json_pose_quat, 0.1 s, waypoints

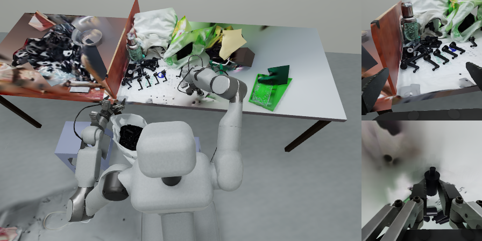R 648 -206 13, 22 -33 -92, 95 29 12, 19. L 543 322 176, 93 -27 -24, -27 -96 0, 100. Camera -166 -37 1136, 48 -1 -88, -5 -100 -2
{"right": {"position": [0.648, -0.206, 0.013], "rotation": [0.190, 0.591, 0.781, -0.066], "gripper": 0.019}, "left": {"position": [0.543, 0.322, 0.176], "rotation": [0.086, 0.781, -0.108, 0.609], "gripper": 0.100}}

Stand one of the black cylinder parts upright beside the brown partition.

{"right": {"position": [0.640, -0.195, 0.043], "rotation": [0.192, 0.590, 0.782, -0.063], "gripper": 0.006}}
